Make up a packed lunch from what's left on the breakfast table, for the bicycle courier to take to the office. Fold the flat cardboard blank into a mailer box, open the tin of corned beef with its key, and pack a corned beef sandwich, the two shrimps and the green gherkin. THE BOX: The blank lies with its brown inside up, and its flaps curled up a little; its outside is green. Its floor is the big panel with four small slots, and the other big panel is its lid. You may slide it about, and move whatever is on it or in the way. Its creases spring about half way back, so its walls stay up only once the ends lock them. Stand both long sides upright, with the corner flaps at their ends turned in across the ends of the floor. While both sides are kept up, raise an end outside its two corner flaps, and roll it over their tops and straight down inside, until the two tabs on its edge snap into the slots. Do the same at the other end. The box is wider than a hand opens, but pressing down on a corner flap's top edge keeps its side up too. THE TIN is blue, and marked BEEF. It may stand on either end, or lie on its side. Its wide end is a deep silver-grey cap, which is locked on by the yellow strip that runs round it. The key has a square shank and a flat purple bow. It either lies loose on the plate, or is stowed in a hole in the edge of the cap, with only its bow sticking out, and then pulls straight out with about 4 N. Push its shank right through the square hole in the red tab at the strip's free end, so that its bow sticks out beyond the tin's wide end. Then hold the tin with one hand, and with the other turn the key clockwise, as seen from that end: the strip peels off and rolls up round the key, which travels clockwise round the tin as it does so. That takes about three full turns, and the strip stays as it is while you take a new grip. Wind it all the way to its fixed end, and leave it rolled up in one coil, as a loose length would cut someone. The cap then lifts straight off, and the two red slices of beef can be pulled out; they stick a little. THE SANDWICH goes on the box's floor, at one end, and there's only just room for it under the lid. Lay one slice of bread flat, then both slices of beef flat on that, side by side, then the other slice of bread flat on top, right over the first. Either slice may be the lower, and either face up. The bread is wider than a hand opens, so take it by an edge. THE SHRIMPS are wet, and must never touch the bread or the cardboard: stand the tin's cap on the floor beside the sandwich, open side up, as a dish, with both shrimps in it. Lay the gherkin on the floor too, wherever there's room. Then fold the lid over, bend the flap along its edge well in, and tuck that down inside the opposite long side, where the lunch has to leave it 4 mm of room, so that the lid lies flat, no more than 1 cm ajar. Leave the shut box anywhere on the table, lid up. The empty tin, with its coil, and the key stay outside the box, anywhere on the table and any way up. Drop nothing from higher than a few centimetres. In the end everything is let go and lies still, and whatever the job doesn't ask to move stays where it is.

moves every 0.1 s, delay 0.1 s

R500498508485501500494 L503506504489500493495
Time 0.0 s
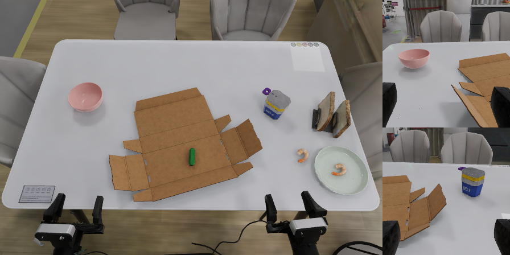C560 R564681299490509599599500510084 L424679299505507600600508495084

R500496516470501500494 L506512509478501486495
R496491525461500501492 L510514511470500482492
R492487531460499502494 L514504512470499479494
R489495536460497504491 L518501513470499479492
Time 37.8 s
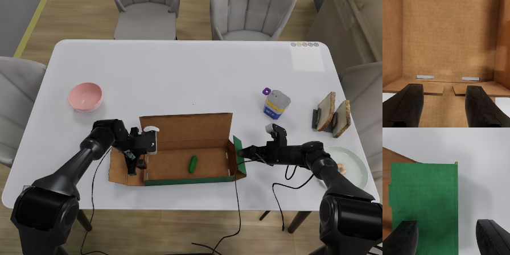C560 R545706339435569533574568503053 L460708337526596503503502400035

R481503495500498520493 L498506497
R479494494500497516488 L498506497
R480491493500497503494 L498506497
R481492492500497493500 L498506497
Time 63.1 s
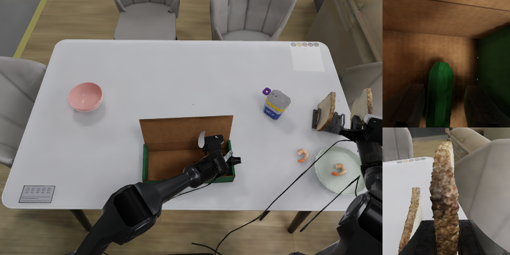C560 R634681360528529592596501471015 L522721340514590541599483503033

L498500500
hold
L498501500
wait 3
R477497484497494493500 L495480494
R455495467494489486500 L492459488
R437497457493484480500 L489441486
R430500457493480477500 L494424487502502495500
R427507460493477475500 L478423498500493487506
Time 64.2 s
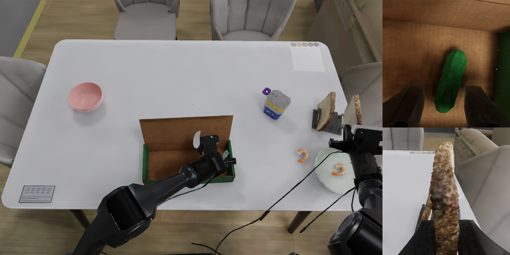C560 R620678348523530593597485481015 L515714336506593537599490507034

R424513463493475474500 L458431508496483482506
R423519466493472473500 L440440514494475478509
R423522469494471472500 L430446516494471476507
R426524473495469472500 L430449507495469474511
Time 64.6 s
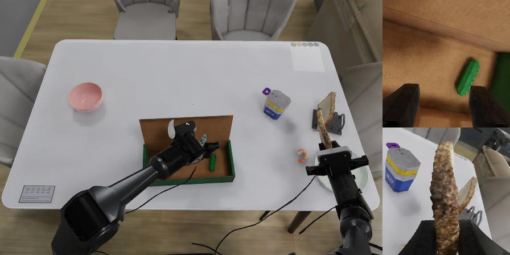C560 R597679335507530595588454508015 L499695336512594533594479528043

R430524477496468473500 L433451501496468472508
R435522482498467474500 L437453494499467469511
R439520485499467475500 L439455490500466468508
R443518489501466476500 L445459486503465467511
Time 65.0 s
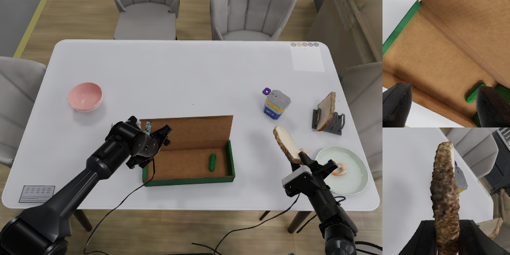C560 R575682327483531593558427535015 L471682333522592531568463563057

R446516492502466477500 L450463484504464467507
R449513496503466478500 L457468482507464467511
R451511500504466479500 L462472482508464468508
R454508505505466481500 L468476483510463468511
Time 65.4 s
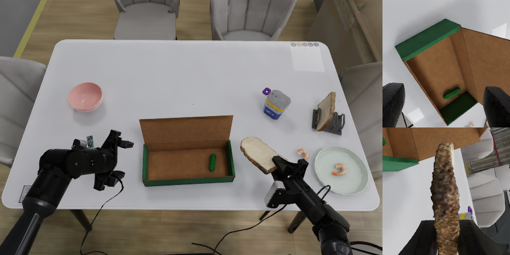C560 R557682324458533584516411543015 L451673321533584543524448582071

R455507508506466482500 L470479484512463468508
R454507511508466483500 L483483497510474476500
R453508514509466483500 L494485510508485485500
R448511516509466485500 L501486518506493491500
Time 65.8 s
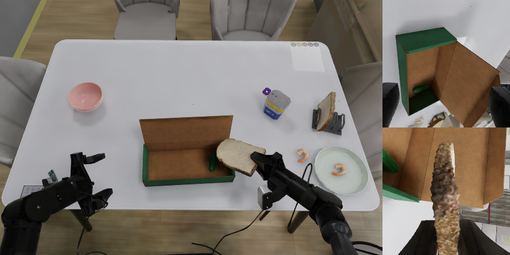C560 R542680326435536567478407529015 L442670311535572560483442579079

R444514518509467487500 L501488520505495493500
R436518517504474493500 L502488519505496494500
R429521516500480497500 L502488519505496494500
R426524517496485500500 L501490517504497495500
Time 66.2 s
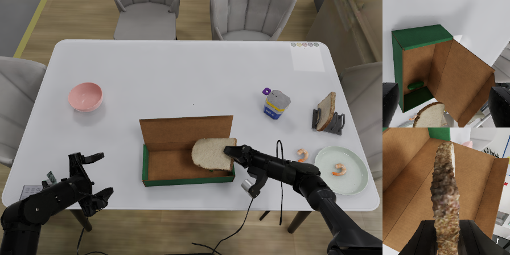C560 R523680331419538544459409503015 L442669312536569563479441578079

R427524519495488500500 L500492513503498497500
R427524519496489500500 L500495508
R427523517496489499500 L500498504
R452519512496494499500
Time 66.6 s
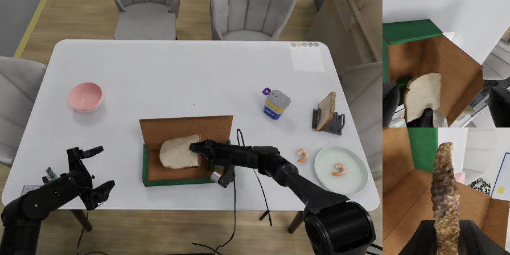C560 R498685336412538528459409496015 L442666315536566566474439575079

R476514507496499499500
R494511504496502499500
R498509503496503500500
R499508503496503500500
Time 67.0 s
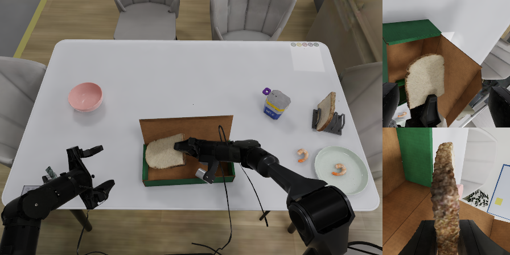C560 R489687338411539523459409493015 L442666315536566566475439575079

R499508503496502500500
R499507502497502499500
R499504501
hold
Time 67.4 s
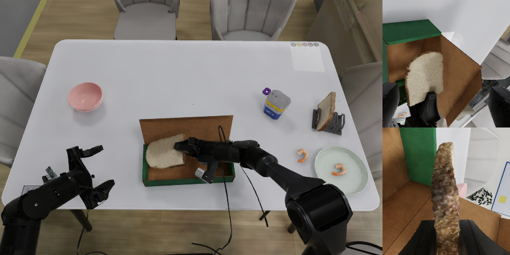C560 R489689339411540524458409497015 L442666315536566566475439575079

hold
hold
hold
R499515500500500497500
R498530501501500494500
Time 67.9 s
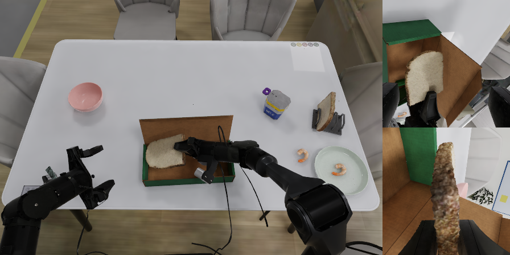C560 R489690339412540524458409498015 L442666315536566566475439575079

R499527500501500495500
R500527499501500496500
R501526498501499497500
R500528498
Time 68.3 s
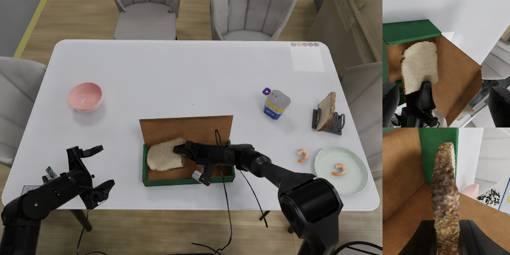C560 R488698339414544525454411498015 L442666315536566566475439575079

R500528497
R501522496501499496514
R502515495501498494500
R503511495501498493511
